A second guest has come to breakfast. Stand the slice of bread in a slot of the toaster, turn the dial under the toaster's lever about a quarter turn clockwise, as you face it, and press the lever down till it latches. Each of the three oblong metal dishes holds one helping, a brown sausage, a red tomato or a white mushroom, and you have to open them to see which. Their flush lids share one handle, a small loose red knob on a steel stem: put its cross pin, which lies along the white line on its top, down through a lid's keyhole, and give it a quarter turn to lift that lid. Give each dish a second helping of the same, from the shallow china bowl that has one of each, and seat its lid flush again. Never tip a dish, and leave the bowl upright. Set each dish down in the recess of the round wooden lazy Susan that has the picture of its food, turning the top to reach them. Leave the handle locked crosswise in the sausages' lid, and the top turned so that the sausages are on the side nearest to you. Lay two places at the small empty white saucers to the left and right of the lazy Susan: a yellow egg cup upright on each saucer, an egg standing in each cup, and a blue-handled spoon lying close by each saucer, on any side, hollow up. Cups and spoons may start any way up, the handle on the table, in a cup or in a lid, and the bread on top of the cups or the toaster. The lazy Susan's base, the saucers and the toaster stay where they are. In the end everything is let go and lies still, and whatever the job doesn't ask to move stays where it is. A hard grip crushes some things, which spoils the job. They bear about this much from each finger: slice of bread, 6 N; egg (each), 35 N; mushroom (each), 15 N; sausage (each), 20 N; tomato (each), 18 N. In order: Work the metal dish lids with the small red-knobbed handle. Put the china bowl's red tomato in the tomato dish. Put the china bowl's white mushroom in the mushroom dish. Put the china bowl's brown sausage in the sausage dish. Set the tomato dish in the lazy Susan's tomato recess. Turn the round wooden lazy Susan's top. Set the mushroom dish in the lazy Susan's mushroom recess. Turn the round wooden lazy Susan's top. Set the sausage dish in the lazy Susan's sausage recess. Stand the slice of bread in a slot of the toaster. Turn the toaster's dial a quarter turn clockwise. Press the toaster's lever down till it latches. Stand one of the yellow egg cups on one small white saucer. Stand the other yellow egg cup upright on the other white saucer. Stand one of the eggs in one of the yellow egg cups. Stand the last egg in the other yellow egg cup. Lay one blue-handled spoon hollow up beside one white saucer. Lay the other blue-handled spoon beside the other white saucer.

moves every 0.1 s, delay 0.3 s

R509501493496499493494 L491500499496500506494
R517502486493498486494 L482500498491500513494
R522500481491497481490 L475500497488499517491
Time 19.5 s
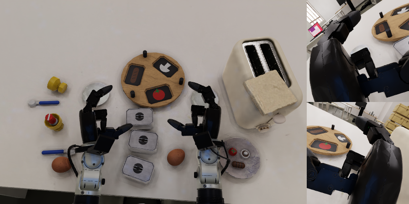C563 R523641321413494549546456577094e540651242 L483644318583505555547548425094e465653239

R522498481491496480491 L473501498487499518492
R523498481491496480487 L473502498487499519489
R524499481490497480490 L472501497487499519491
R525499480490497480488 L472500497487499519489
R526499480490498480491 L471500498487498519492
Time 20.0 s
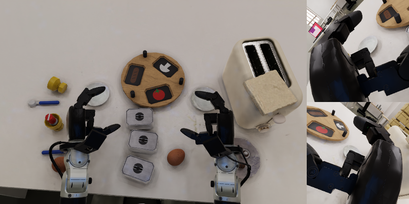C563 R531643314412520544532457584085e547651237 L475645317581529551536545418085e459652238

R527500481490498480489 L470501498488498519489
R527500481491498480491 L469501497488497519492
R528500481491498480489 L469500497488497519489
R529500481491499479491 L469499498488497519492
R529499482491499479489 L468499498488497519490
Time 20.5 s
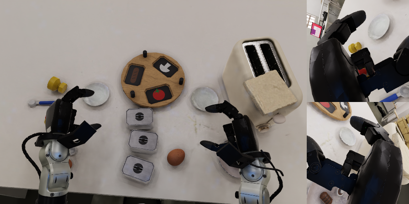C563 R540643305421552531513465593070e559646231 L464646316568560541522537410071e449648241

R530499481491499479491 L468499498488497519492
R530499481491499479489 L467500498488497519490
R531499482491499479492 L467501498487497519492
R530498482492499479489 L467501498488497519490
R530497483492499479492 L467500498488497519492
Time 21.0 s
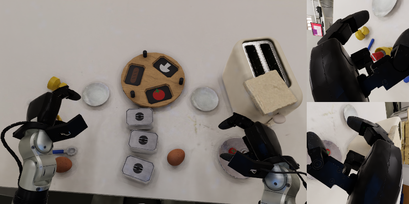C563 R550644295439577516498479598056e569638226 L454646315548583528512525404058e439641244

R522496489496500485494 L475499499493497513495
R521496491497501487491 L477497500494497511493
R520497491497501487493 L478496500495497511494
R521497490496501486495 L477495501495497512495
R517496494498501489500 L481496501497497510500
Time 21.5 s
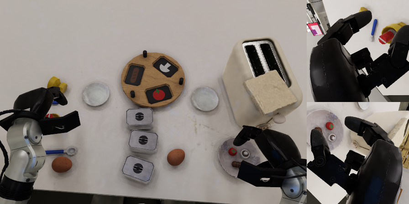C563 R560644287461592501489494599043e575630222 L444648314525596511506510401047e432633247

R513496497499502494500 L482495501497497509493
R510496500501502496500 L482494501498497508494
R509497501501503497500 L481493501498497508495
R508497501501503498500 L482494501498496508500
R508497501501503498500 L482493502498496509500
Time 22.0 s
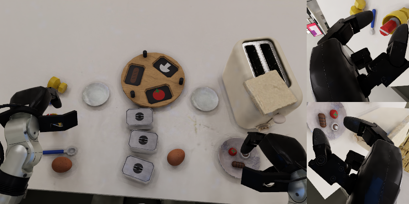C563 R563644284472596495486501599039e576627220 L439649314513599503505503400040e430630248

R508497501501503498500 L482493502499497508500
R507498501 L484493502500497506500
R505499501 L488493502502497504500
R503499500 L490492502502497503500
L490491503503497503500
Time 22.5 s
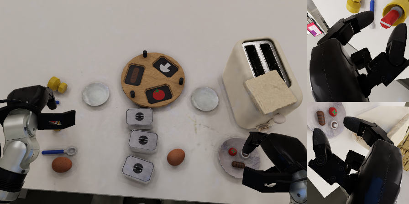C563 R564643284473596496487500599039e576627220 L436649313504600497505497400038e429628249

L490491503503497502500
L490491503503496502500
L492492503503497502500
L495494502502498501500
L497497501
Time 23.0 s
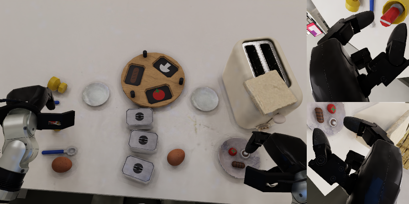C563 R565643284474596497489500599039e576626219 L435649313502600497505497400038e429627249

L498498500
hold
hold
hold
hold
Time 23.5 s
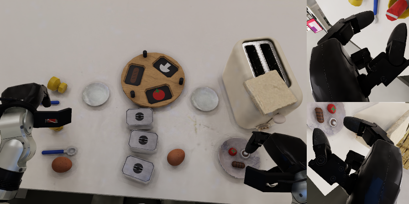C563 R565643284474596497489500599039e576626219 L433647314501600499508499400038e429627249

hold
L501509499500504500500
L502517500500508500500
L502519501501508500500
L502518501501507499500
L502517501500504499500
L502517500
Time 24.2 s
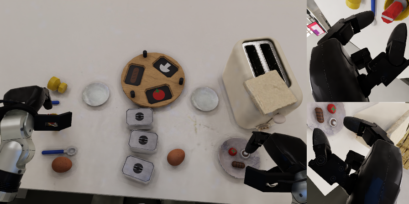C563 R565643284474596497489500599039e576626219 L433651314501600499501499400038e429627248

L503511500500501500464
L502506500500500500464
L502503500500500500478
L502503500500500500486
L502503500500500500486
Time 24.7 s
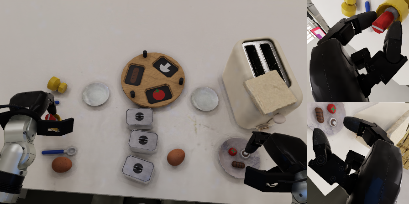C563 R565643284474596497489500599039e576626219 L433656314501600499498499400018e429629247

L502503500500501500486
L502501501
L502498501
L501494501
L500489501
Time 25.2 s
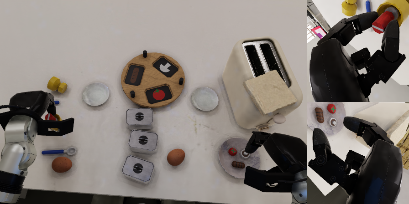C563 R565643284474596497489500599039e576626219 L433656314500600500498500400018e429629247

L500479500
L500470499
L500476500
L500486501
L499494501
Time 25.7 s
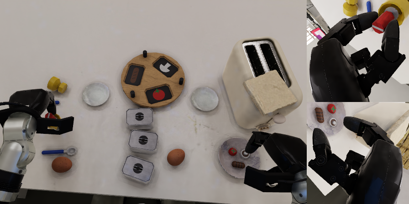C563 R565643284474596497489500599039e576626219 L433652313501600497497497400018e429628248

L499495501
L499495501
L499495501
L499496501
L499498501
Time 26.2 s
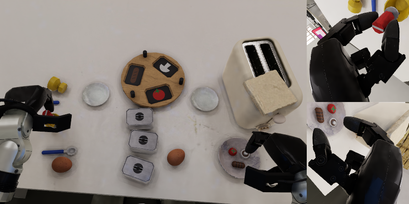C563 R565643284474596497489500599039e576626219 L434649313501600498497498400018e428626248

hold
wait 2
L511500499500508500490
L522501497500516500490
L530501495500522500490
L532501495500524500490
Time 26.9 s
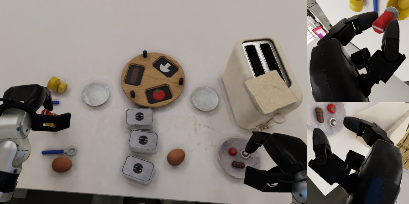C563 R565643284474596497489500599039e576626219 L434648314501600499496499400018e428626248

L533501495499524500490
L533502494499524500490
L534503494499524500490
L534503493499525500490
L534503494499525500490
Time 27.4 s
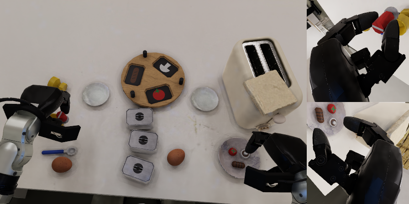C563 R565643284474596497489500599039e576626219 L445648312500600499466499406018e428625248

L534504493498525500490
L533504493498524500490
L533506492497524499490
L534506492497524499490
L534506492497524499490
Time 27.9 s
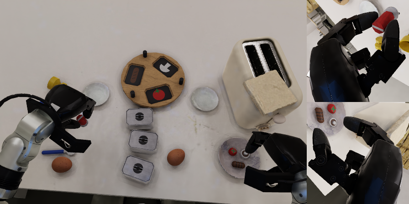C563 R565643284474596497489500599039e576626219 L460647309498600500432499427018e428625252

L533506492497524499490
L533506491497524499490
L533506491497524500490
L533506491497524500490
L533505491496524500490
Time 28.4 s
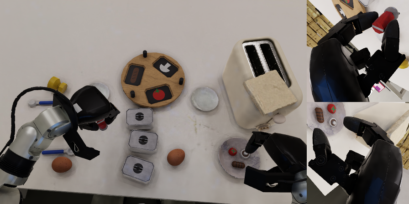C563 R565643284474596497489500599039e576626219 L473648307498600501411498455018e432626259

L533505491496524500490
L531505491496522500490
L526505491497519500490
L521505492497516500490
L514503494497511499490
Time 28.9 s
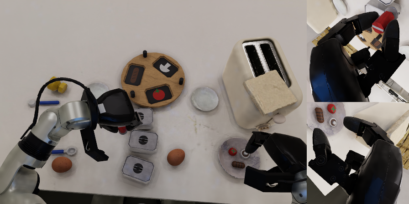C563 R565643284474596497489500599039e576626219 L487648305497600501401497488018e438626268

L513502495497509499490
L513502495497508499490
L514501495498509499490
L513501495498508499490
L513501495498508499490
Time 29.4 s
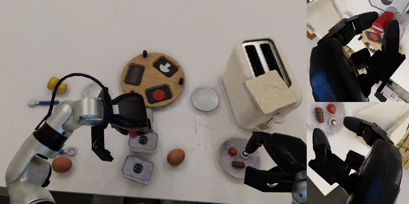C563 R565643284474596497489500599039e576626219 L493649303496600501400496505018e442626273

L513501495498508499490
L511501496498507499490
L508501496498505499490
L506500497498503499490
L506500497498502498490
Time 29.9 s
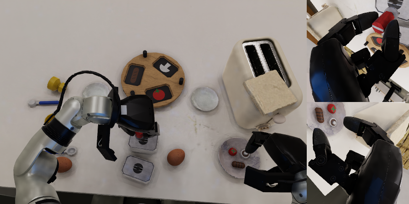C563 R565643284474596497489500599039e576626219 L496649302496600501401496514018e445626276

L506499497498502498490
L506499496498502498490
L505499496499502498490
L504499498
L503499499
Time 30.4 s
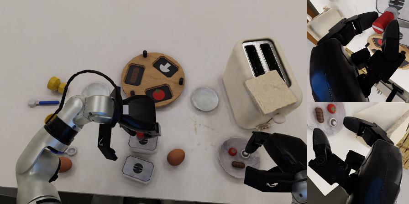C563 R565643284474596497489500599039e576626219 L497649302496600500401496515018e446626276

hold
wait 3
L500506500500498501490
L500511500500496502490
L500511500500496502490
L500510500500497502490
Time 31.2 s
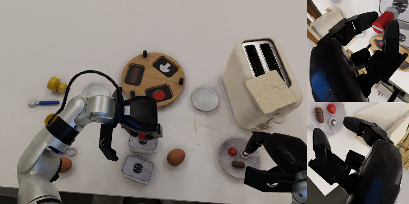C563 R565643284474596497489500599039e576626219 L498649301497600499401498517018e446626276

L499509501500497501490
L499509500
L499509500
L499509500
L499508501
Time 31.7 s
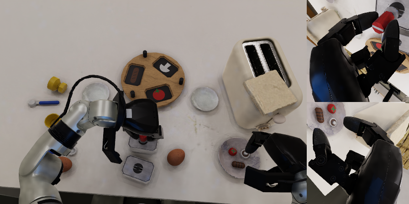C563 R565643284474596497489500599039e576626219 L498653301496600498401496512018e447628275

L498507500500496501490
L498504500500492502490
L499502500501486501490
L498501501501481501490
L497501502501478501490
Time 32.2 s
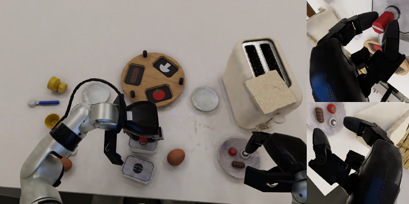C563 R565643284474596497489500599039e576626219 L498656301496600498400496508018e447630273

L497501502501478502490
L497501502501478502490
L497501502501477502490
L497501501500477502490
L496501501500477502490
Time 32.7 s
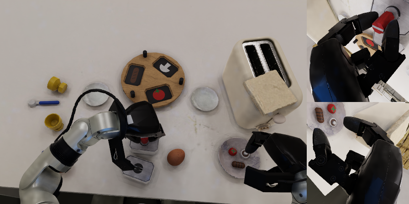C563 R565643284474596497489500599039e576626219 L499656301497600497402497480018e446635268

L496501501501477502490
L497501501501477502490
L497501501501477502490
L497502500501478502490
L497502500501478502490
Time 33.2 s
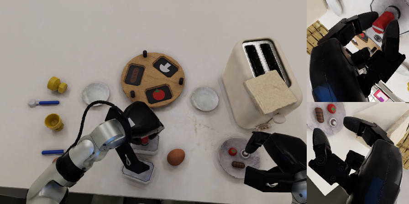C563 R565643284474596497489500599039e576626219 L499656301498600495414496449018e449641264

L497502500501477502490
L497502499501477502490
L497502499501477502490
L497502498500478502490
L497502498500478502490
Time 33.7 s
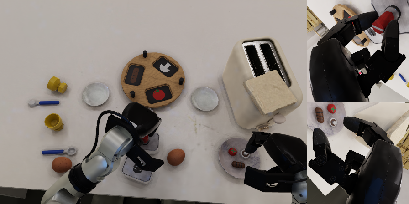C563 R565643284474596497489500599039e576626219 L499656301499600494435495424018e455646261

L497502499501481502490
L497502499501485502490
L498502498501491502490
L499502498501496502490
L499502498
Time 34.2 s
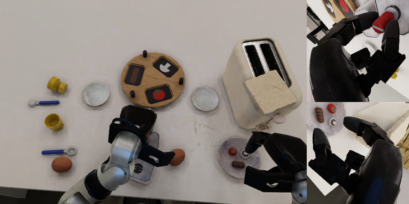C563 R565643284474596497489500599039e576626219 L499656302501600494458495409018e462648259

L500502497
L500502497
L500502497
L500502498
L500502498
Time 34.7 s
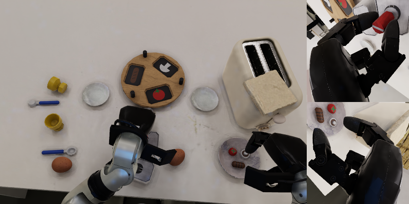C563 R565643284474596497489500599039e576626219 L499656302500600495463495407018e464649259

L500502498
L500501498
L500501498
hold
L500500500
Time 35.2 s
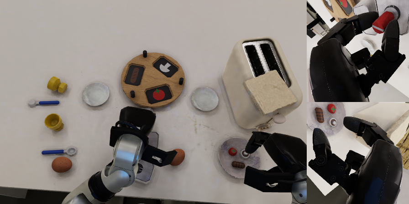C563 R565643284474596497489500599039e576626219 L499656302499600496463496407018e464649259

L501498501
L501497502
L501496503
L500496503
L500495503e496495509
L500494504e496495510
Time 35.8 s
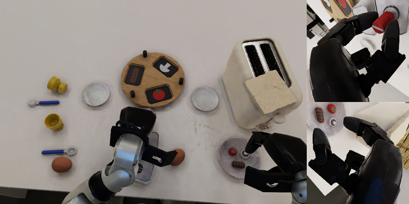C563 R565643284474596497489500599039e576626219 L499656301499600494463494407018e464649259

L501493504
L502493503
L501492504
L501489504
L501487504503500499490
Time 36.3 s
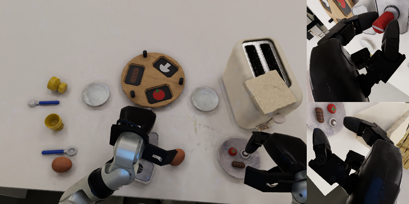C563 R565643284474596497489500599039e576626219 L499655301498600492463492407018e463648261

L492481502504500499490
L484476501504500499490
L472477500504501499490e473490505
L465481499503502499490e465489499
L472486500503502498490
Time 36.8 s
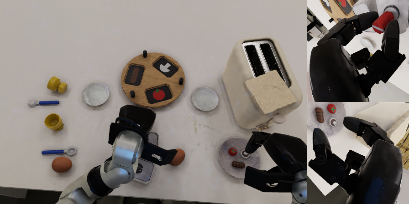C563 R565643284474596497489500599039e576626219 L497652300498600491463491408018e462647262

L473488500503502497490
L468489501504502497490
L462489501504501498490
L464488501505502497490
L463487502506502498490
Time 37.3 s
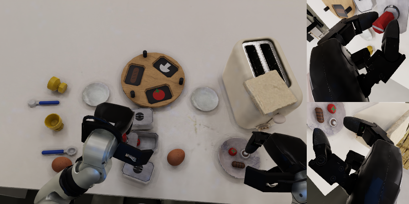C563 R565643284474596497489500599039e576626219 L481648299496599490461489408018e448642259

L465487502505502498490
L477487504506502498490
L480488505506502498490
L479490505505500499490
L478491504504500500490
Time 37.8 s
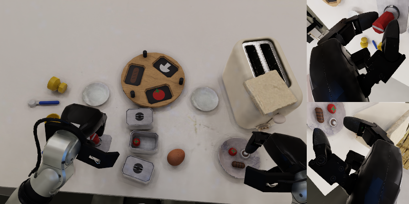C563 R565643284474596497489500599039e576626219 L466647297498599490458490410018e435637249

L482490505505500499490
L484491505505500499490
L486491505505499500490
L487491505504499500490e499499497
L488491505504499500490e499500498
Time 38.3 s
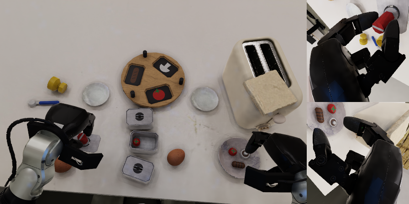C563 R565643284474596497489500599039e576626219 L460646296498600491456491410018e432634244

L488492505504499500490
L488493504504499500490
L491493505504499500490
L494493505504499500490
L496493505504498500490
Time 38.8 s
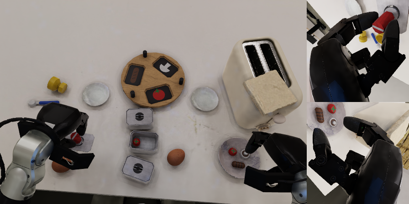C563 R565643284474596497489500599039e576626219 L456646296498600491456491411018e431634242

L496492505504498500490
L496492505504498500490
L496493505504499500490
L497494504504499500490
L498496503
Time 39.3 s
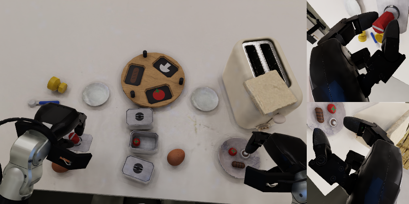C563 R565643284474596497489500599039e576626219 L455645297499600491456492411018e431634241

L499498501
hold
hold
hold
hold
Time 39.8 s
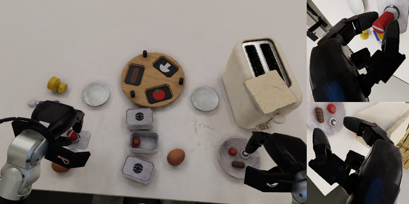C563 R565643284474596497489500599039e576627220 L455644298499600495457495410018e431633241

R499508506501507500500
R498516511502515499500
R496522515503520498500
R496523516504521498500
R497522514504520498495
R497519512503517498495
R498515509502514498500
R498509506502509498500
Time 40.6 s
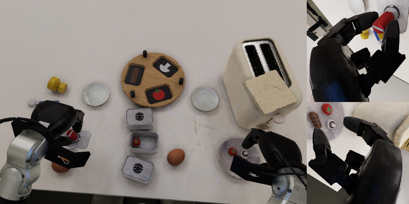C563 R565650289475597506512497599039e575631223 L455644298499600495457495410018e431633241

R499508504502507498500
R499507505502507498500
R499506506502507499500
R499506506502507499500
R499507506502506499500e490511506
